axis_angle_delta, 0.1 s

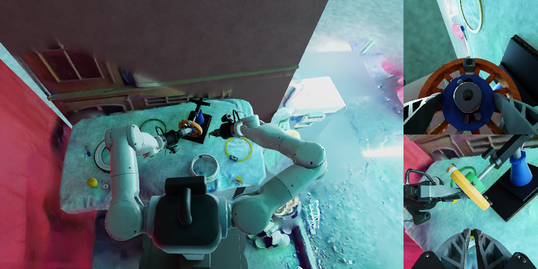R 459 -122 229, 29 70 -66, 50 -70 -51, 7. L 523 3 170, 50 -80 -33, 20 48 -86, 66. Camera -169 -33 1320, 50 -3 -86, -5 -100 0

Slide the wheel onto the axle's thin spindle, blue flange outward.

right rotation: -0.50 -0.72 -0.48 0.1; gripper: 0.0
left position: 0.4 -0.1 0.0; rotation: -0.25 0.66 0.70 0.5; gripper: 5.3
